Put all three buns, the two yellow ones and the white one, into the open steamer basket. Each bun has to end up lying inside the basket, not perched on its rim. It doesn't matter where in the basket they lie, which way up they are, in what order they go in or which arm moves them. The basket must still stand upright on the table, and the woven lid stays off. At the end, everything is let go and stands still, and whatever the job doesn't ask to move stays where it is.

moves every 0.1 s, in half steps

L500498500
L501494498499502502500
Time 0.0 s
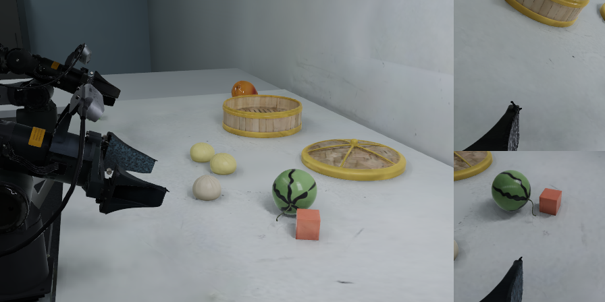C520 R477561384589536529530502405100 L430564521589542517534462414100

L503488495497504505500
L506478490496506509500
L511470487495508512500
L514464484494512516500
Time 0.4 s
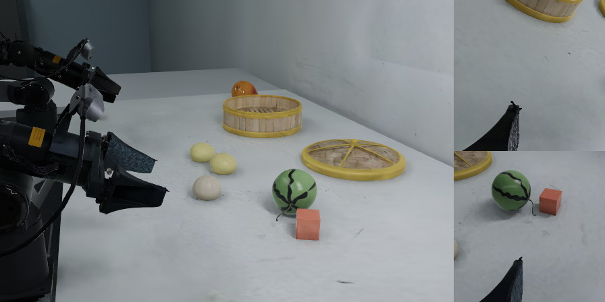C520 R477561384589536529530502405100 L431561519587547514534462414100

L521460480495514518500
L529458478495514520500
L537456476496514522500
L547458473496514524500
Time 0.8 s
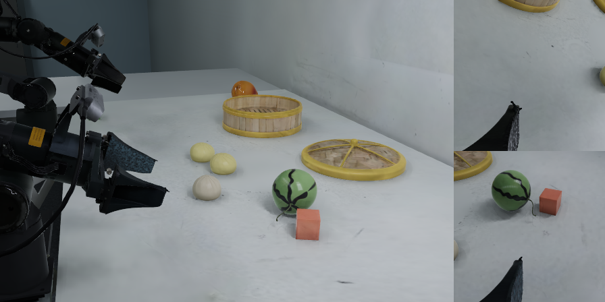C520 R477561384589536529530502405100 L436555516582557505530463412100

L557458466499514525500
L568464461501514527500
L577468454503512526500
L587476446505512526500
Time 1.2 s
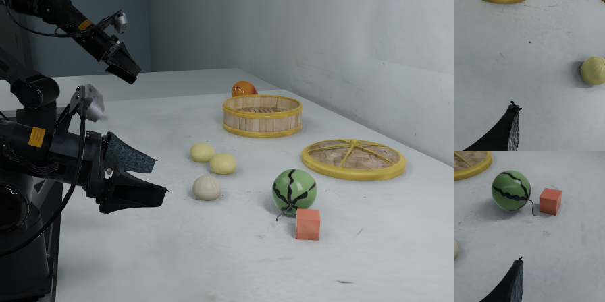C520 R477561384589536529530502405100 L447549508573569498527468409100

L592486434507514525500
L597496422510512522500
L596508410512512520500
L595518398515510517500
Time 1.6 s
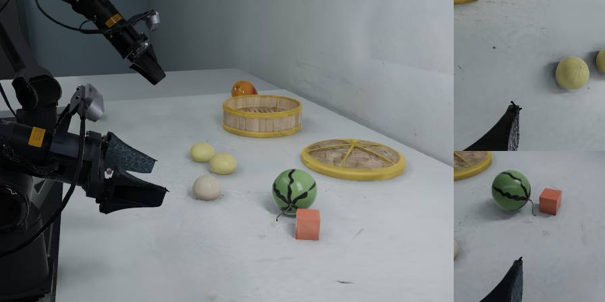C520 R477561384589536529530502405100 L463549495562578496523476406100

L590532389517510516500
L582538381516510512500
L572548375517510508500
L560556370516510506500
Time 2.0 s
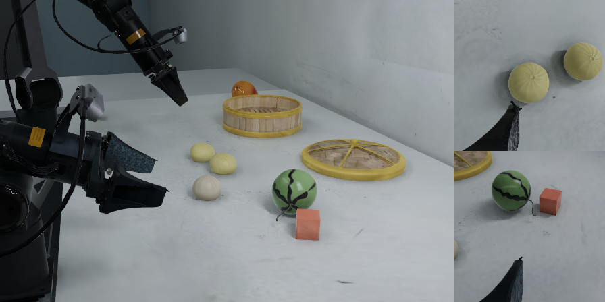C520 R477561384589536529530502405100 L476557474556583498517487402100

L548562371518510504500
L537566376517508502500
L526566383515508500500
L517564394514506496500
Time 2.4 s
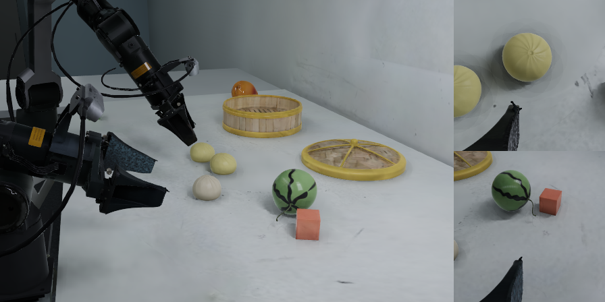C520 R477561384589536529530502405100 L482569453555584501510495401100

L509558404512506497500
L505552418511504495500
L501542435509502495500
L500530454507502496500
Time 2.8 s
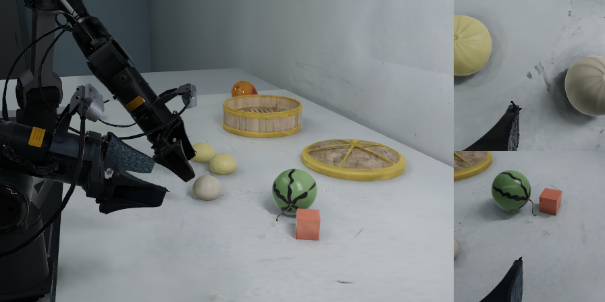C520 R477561384589536529530502405100 L482579439556583503506500400100

L499516473
L501504487
L503498497
L502494501
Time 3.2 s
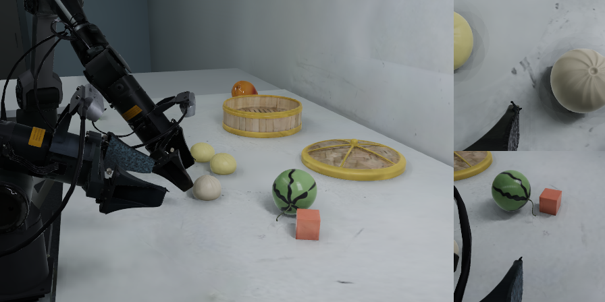C520 R477561384589536529530502405100 L482581436556582503505501400100

L502494501
L502494501
L502494501
hold
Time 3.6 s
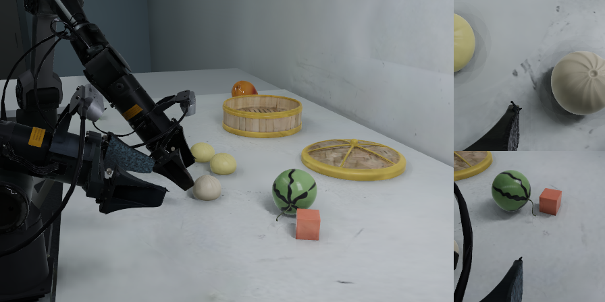C520 R477561384589536529530502405100 L483581436557582504506501400100

hold
hold
hold
hold
L523520502
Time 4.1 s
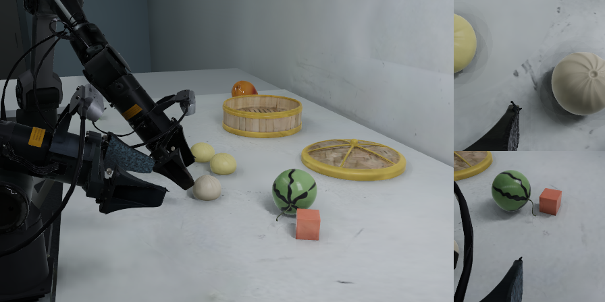C520 R477561384589536529530502405100 L483581436557582505506502400100

L546538502499498498500
L542534501
L538534504
L535534501
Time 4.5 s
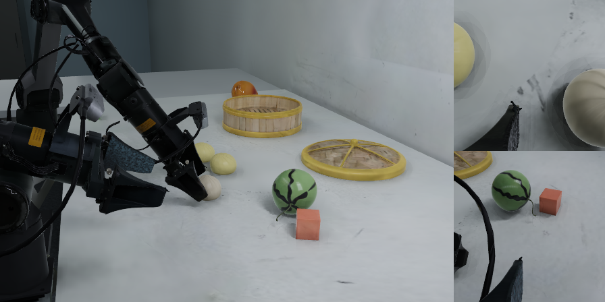C520 R477561384589536529530502405100 L488587438557582508508504400100

L530528496496502499480
L522522496496502499480
L514508496496502499460
L509500495496502499460
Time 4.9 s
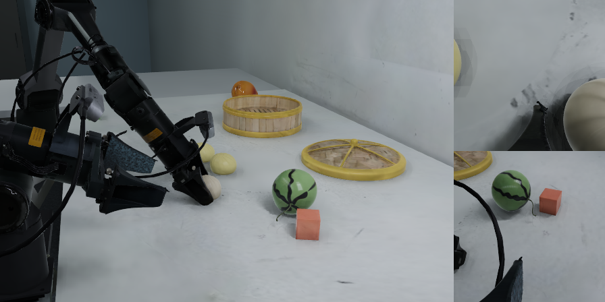C520 R477561384589536529530502405100 L490590437557582507507503400059

L507498496496502499460
L506500498498502499460
L506500498498502499460
L506500498496502499460
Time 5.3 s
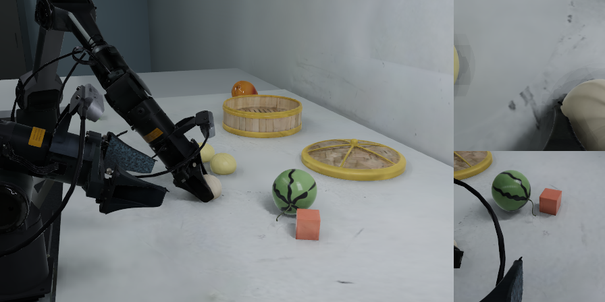C520 R477561384589536529530502405100 L491590437557582506507503400042

L504500499496502501460
L502470499
L500440500
L504402524
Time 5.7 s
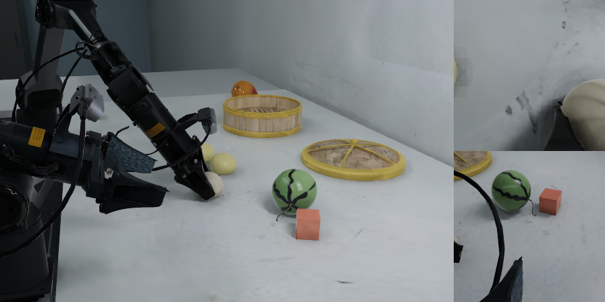C520 R477561384589536529530502405100 L491587437557582504505501400042

L513372548
L511402547
L506444529
L499480513
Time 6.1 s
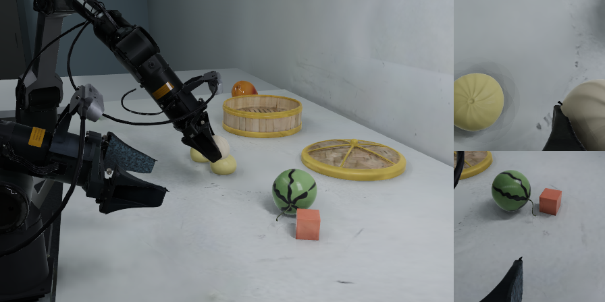C520 R477561385589536529530502405100 L494573443558582504507501400042

L492492502
L494492500
L496492499
L496490499
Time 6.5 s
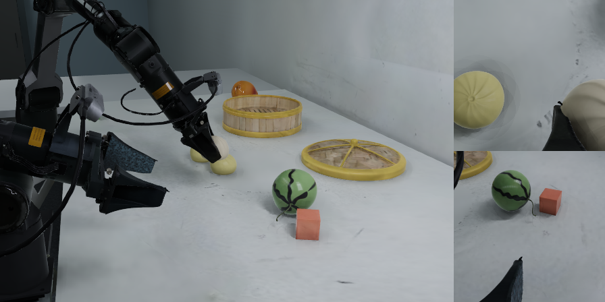C520 R477561385589536529530502405100 L494573443557582504506501400042

L498492499
L497492497
L499496496
hold
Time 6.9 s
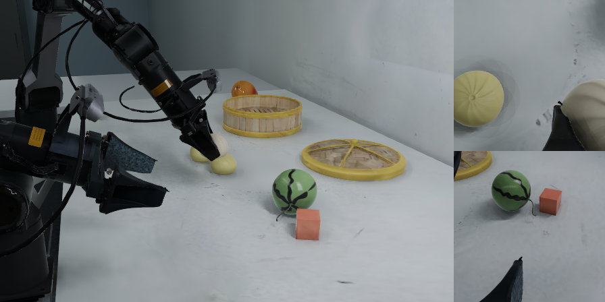C520 R477561385589536529530502405100 L494572443557582504506501400042

hold
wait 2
L512496528502502499490
L521490556502504499490
L528488571500506500490
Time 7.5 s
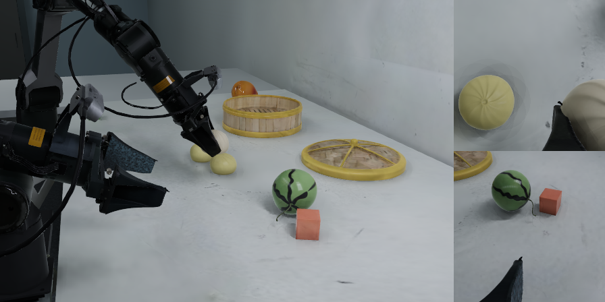C520 R477561384589536529530502405100 L494571445557582505505502400042

L534490582
L534490580498508499490
L533490578498510499490
L525494555499508498490
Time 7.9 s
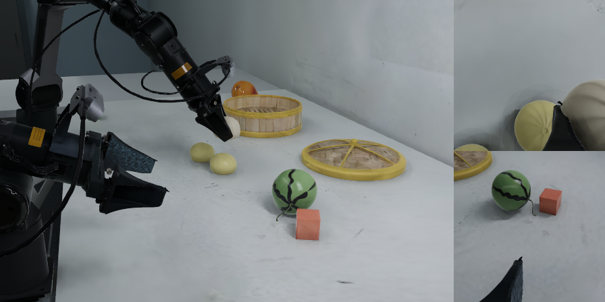C520 R477561384589536529530502405100 L499569459557582503503502400042

L525496555499508498490
L527496561498508499490
L532494572498510499490
L526494557498508499490
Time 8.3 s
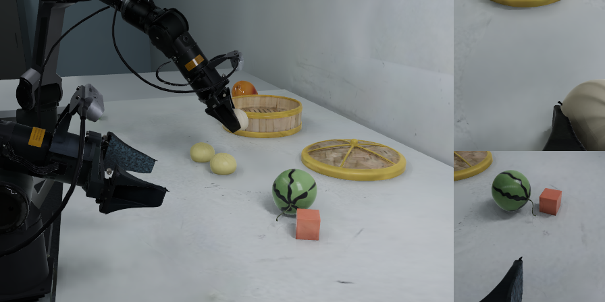C520 R477561384589536529530502405100 L504567472557582501499502400042

L526496559498508499490
L527496563498508499490
L532496572498510499490
L526496557499506496490
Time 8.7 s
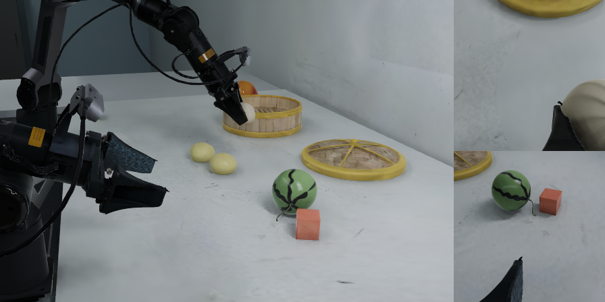C520 R477561384589536529530502405100 L508567482555583499495502400042

L528494559499506496490
L534492563497506495490
L538492573497510495490
L535494559497506495490
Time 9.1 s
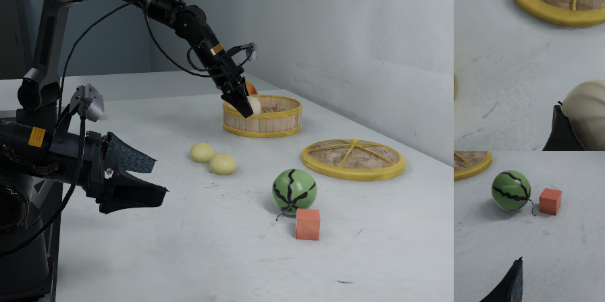C520 R477561384589536529530502405100 L511566492555583496492501400042

L535498559499506496490
L536504565499506496490
L539506574499508498490
L527508563
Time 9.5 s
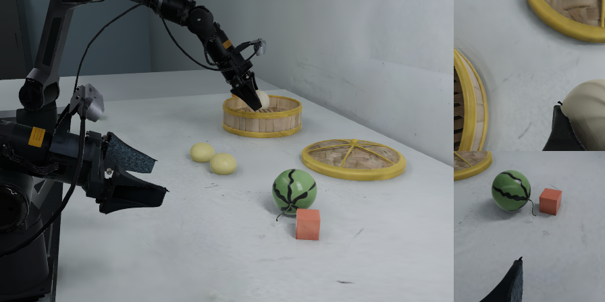C520 R477561385589536529530502405100 L517564504557582493487501401042

L525510564498504501490
L527510569498504501490
L533510578498506501490
L525510564
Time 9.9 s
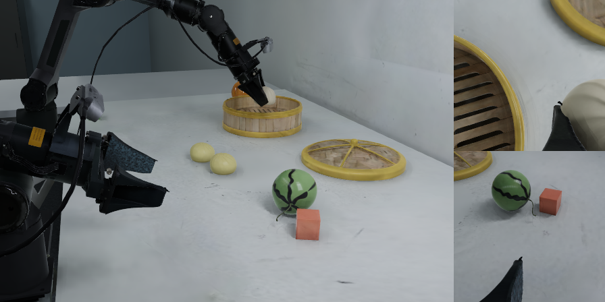C520 R477561385589536529530502405100 L521565514557582491485500401042

L523512564498504501490
L527512569498506501490
L533514578498508501490
L523514564
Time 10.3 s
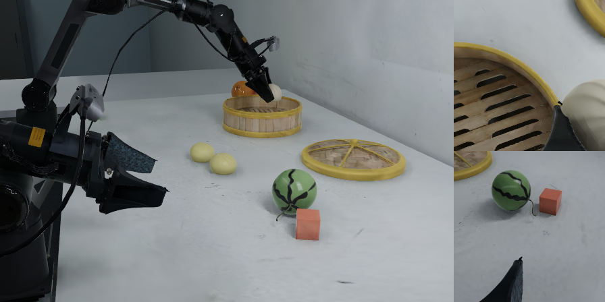C520 R477561385589536529530502405100 L526565525557582489481500402042

L521522563499504502490
L525528568499504502490
L526530566498506501490
L522548567498504501490
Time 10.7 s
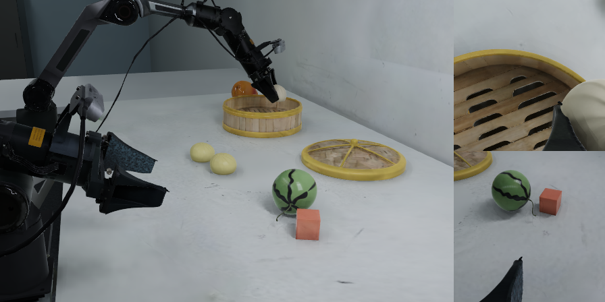C520 R477561385589536529530502405100 L530568535556582487478500403042

L521560563498504501490
L515550541
L509558525
L506564515
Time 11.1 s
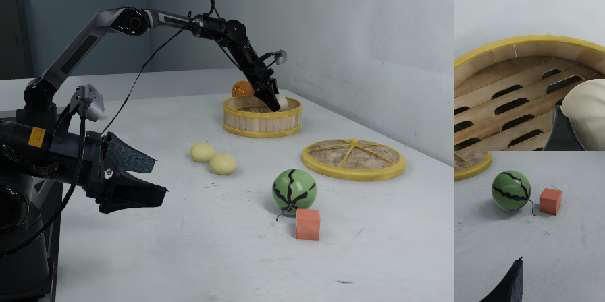C520 R477561385589536529530502405100 L532576542555582486475499403042

L505556511
L505548509
L504530507499498498527
L505516509499498498527
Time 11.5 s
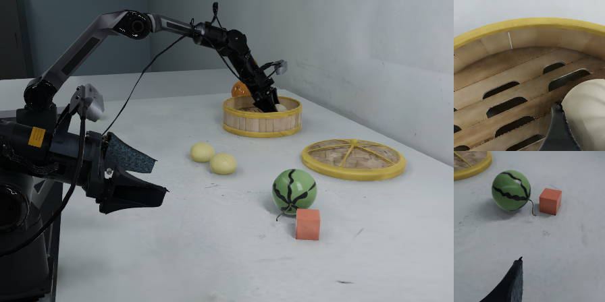C520 R477561385589536529530502405100 L532582541555582485474499403054

L505512509499496498522
L503512510
L503512510
L502512508
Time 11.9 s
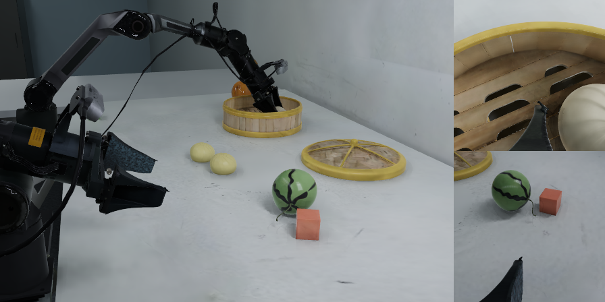C520 R477561385589536529530502405100 L532582542556582485474500403067

L500512506
L499478504
L499442502
L498394501498500501529
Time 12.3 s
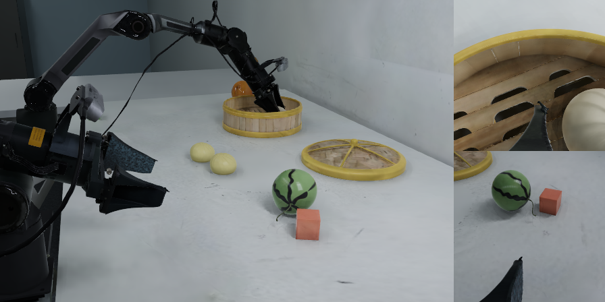C520 R477561385589536529530502405100 L533580542556581485476499403067

L496362501501502502529
L494392500501500502516
L490438501
L487488499
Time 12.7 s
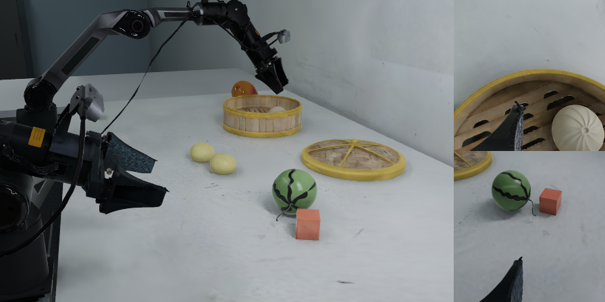C520 R477561385589536529530502405100 L534563543557581485475499403095

L489500499
L492500500
L492500500
L494498500
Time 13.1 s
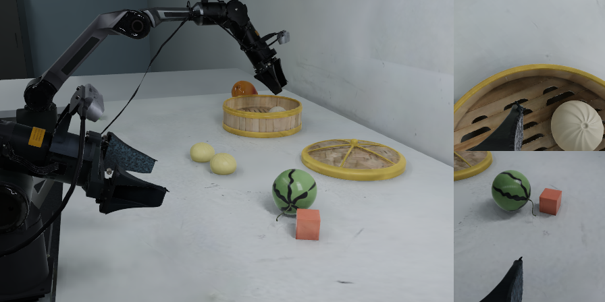C520 R477561385589536529530502405100 L533563543556582485476499403095

L496498499
L498496501
L500494500
L500494500
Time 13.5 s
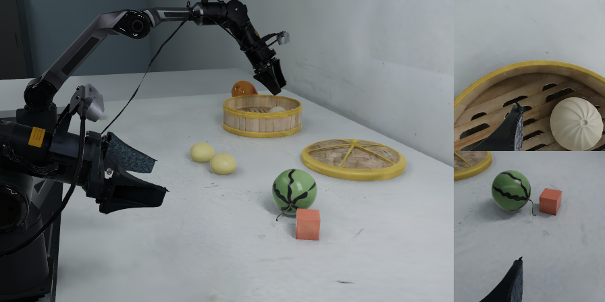C520 R477561385589536529530502405100 L533563543555582485476499403095

L502494499
L502496499
L502496499
hold
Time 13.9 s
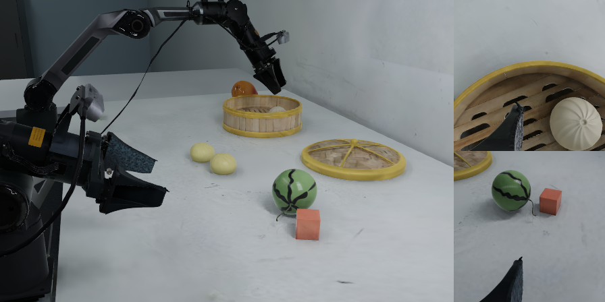C520 R477561385589536529530502405100 L533563543555582485476499403095

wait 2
L502500491
L500504469501500502500
L496512439499500504500
L494522400498500509500
L484528365498502509500
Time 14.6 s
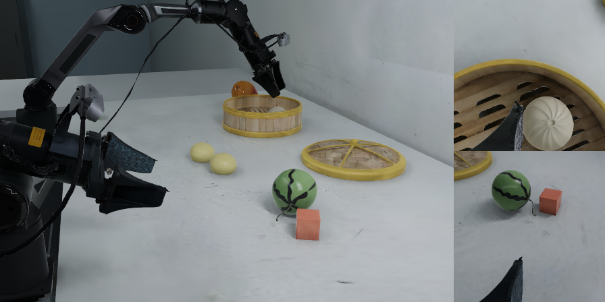C520 R477561385589536529530502405100 L531564533552584485476497403095

L472532342501502510500
L454534330503504510500
L437536327504504507500
L419538331504506507500
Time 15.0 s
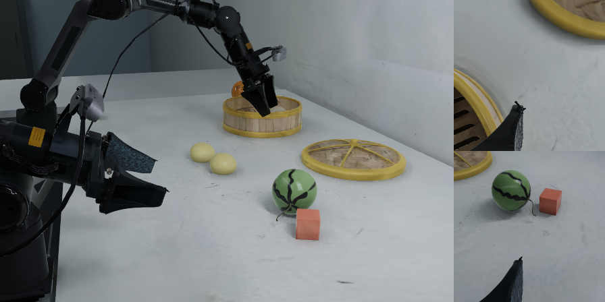C520 R477561385589536529530502405100 L522569504545588484473497404095

L405538339505508505500
L394536354505510503500
L391534372504512499500
L395532394501512498500
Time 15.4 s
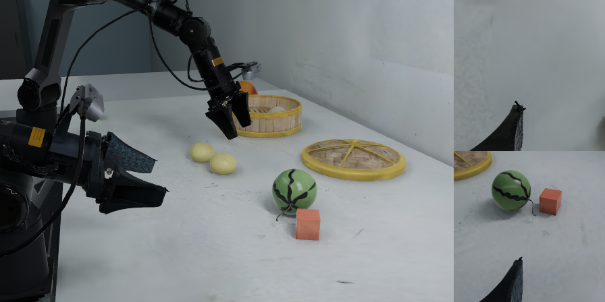C520 R477561385589536529530502405100 L503575480541590484466499406095

L407526415501510498500
L425522437501508498500
L452514461501506498500
L476508482
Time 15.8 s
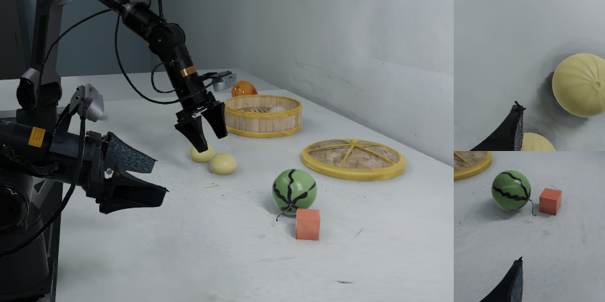C520 R477561385589536529530502405100 L491577470541590483462500407095

L494506493
L499504498
L499506498
L499506498
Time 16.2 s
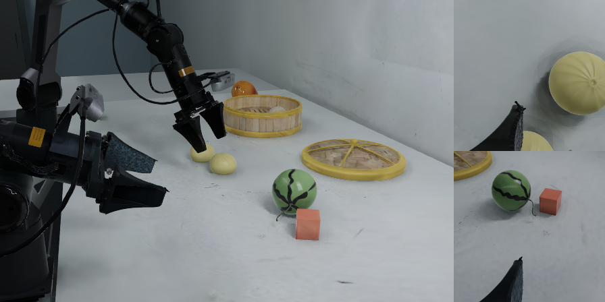C520 R477561385589536529530502405100 L491577470541590483462500407095

L499506498
L499504498
hold
hold
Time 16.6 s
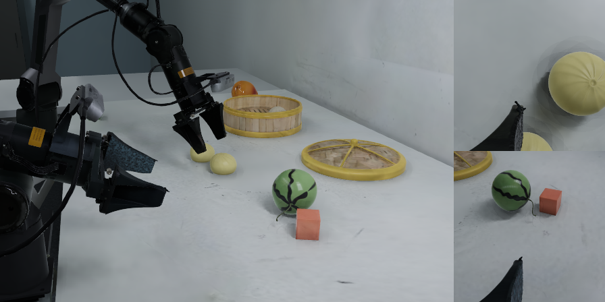C520 R477561385589536529530502405100 L491577470542589483462500408095

hold
hold
L512526492
L526552483
L530558481
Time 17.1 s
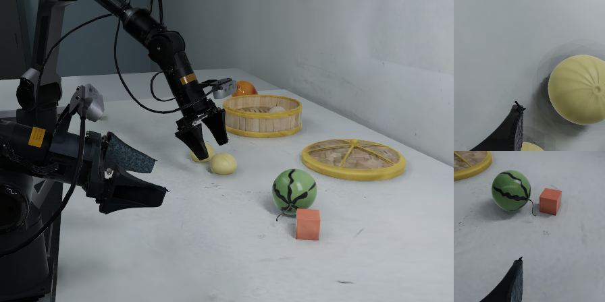C520 R477561385589536529530502405100 L492582469541590483462500408095

L531556483
L531548485
L526534489498500499485
L519524493498500499485
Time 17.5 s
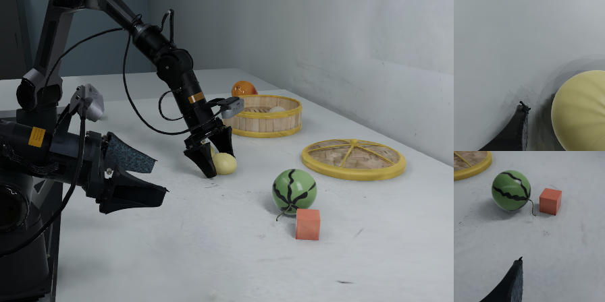C520 R477561385589536529530502405100 L496590467541590483462500408085

L514510496499500498460
L510504497499500498460
L508500498500500500460
L506502498500500500460
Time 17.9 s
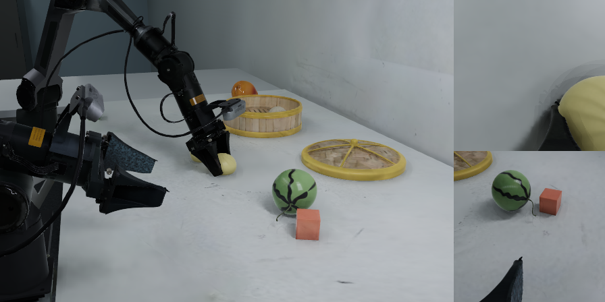C520 R477561385589536529530502405100 L497590467542589483462500408046

L506504498500500500460
L504504499500500500460
L504502499500500500460
L502472501
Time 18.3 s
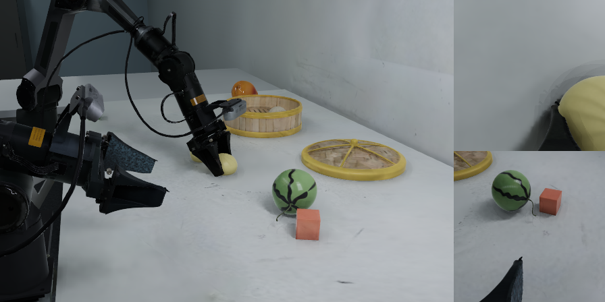C520 R477561385589536529530502405100 L497590466542589483462500408046

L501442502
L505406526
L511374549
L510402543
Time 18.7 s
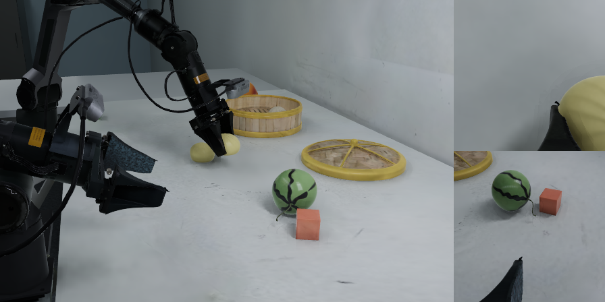C520 R477561385589536529530502405100 L498580468541589483461500408046

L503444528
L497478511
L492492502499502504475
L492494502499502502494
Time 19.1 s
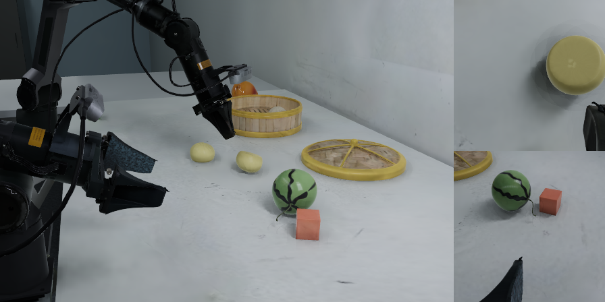C520 R477561385589536529530502405100 L500574472542589483462500408000

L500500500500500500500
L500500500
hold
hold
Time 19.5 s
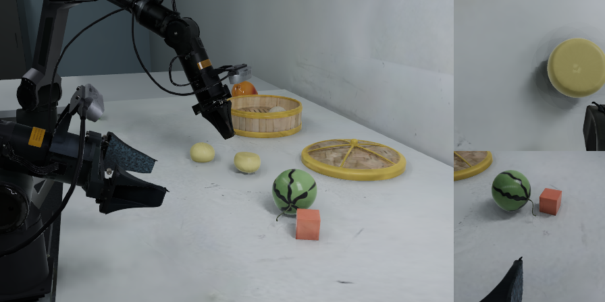C520 R477561385589536529530502405100 L500574472542589482461500408000

hold
L508506498500498500540
L515510494500498500540
L520514490500496500540
L522518488501496502540
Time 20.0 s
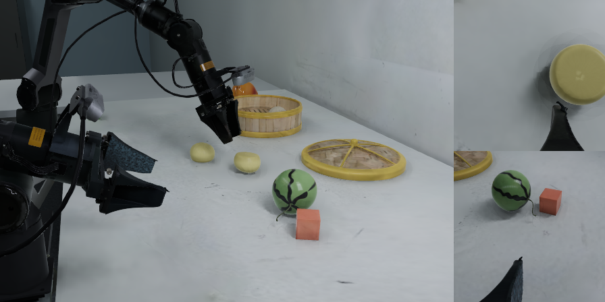C520 R477561385589536529530502405100 L502575471542589483463500407051

L521518486501496502540
L519518485501498502530
L510514489501498502520
L502510493501500502510
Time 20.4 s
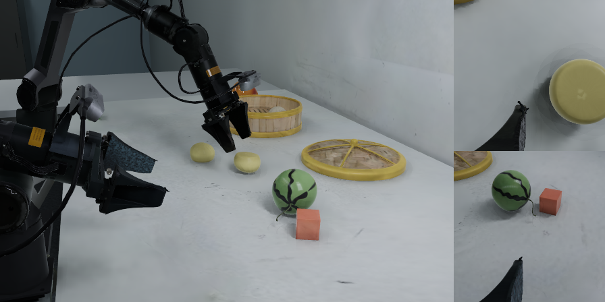C520 R477561385589536529530502405100 L505577469542589483464499407093

L499506496
L499504496
L499504496
L499504496
L512532492
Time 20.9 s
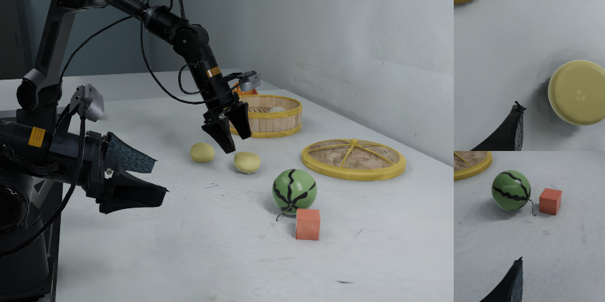C520 R477561385589536529530502405100 L505577469542589483464499407095

L524558489
L522550490
L524544489
L528536488
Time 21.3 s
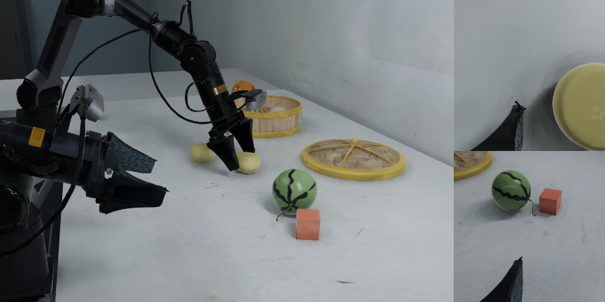C520 R477561385589536529530502405100 L507586468540590484464499407095

L527526491498500494485
L521520492499500496485
L513506494499500496460
L510498497499500496460
